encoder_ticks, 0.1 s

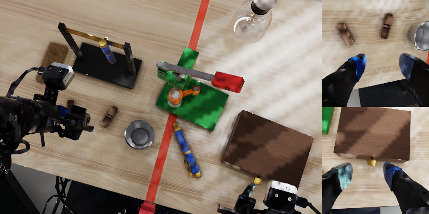R joints -47 11 10 122 11 2 -31, 181 -218 123, 68 -6 -73, -1 -100 6, 40. L joints 12 -34 -1 110 -46 8 76, 222 184 112, 27 -25 -93, -5 -97 24, 44. Camera 135 -21 818, 21 6 -98, 27 -96 0
1509,2177,2162,3432,2169,2066,1700,40,2187,1666,2038,3298,1526,2135,2908,44

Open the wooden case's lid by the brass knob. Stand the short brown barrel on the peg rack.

1534,2152,2159,3393,2199,2038,1630,40,2073,1626,2120,3207,1508,2222,2962,36
